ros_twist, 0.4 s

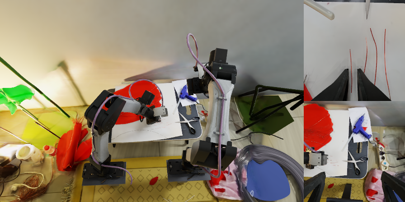R 270 -253 317, 47 4 -88, 7 -100 -1, 80. L 277 -81 20, 4 -57 -82, -100 -6 0, 12. Camera -180 -35 902, 56 -1 -83, -4 -100 -2

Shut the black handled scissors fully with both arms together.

right_twist: {linear: {x: 0.009, y: -0.029, z: -0.091}, angular: {x: 0.08, y: 0.13, z: 0.47}}
right_gripper: {position: 0.063}
left_twist: {linear: {x: -0.008, y: -0.013, z: 0.069}, angular: {x: 0.06, y: 0.18, z: 0.29}}
left_gripper: {position: 0.011}
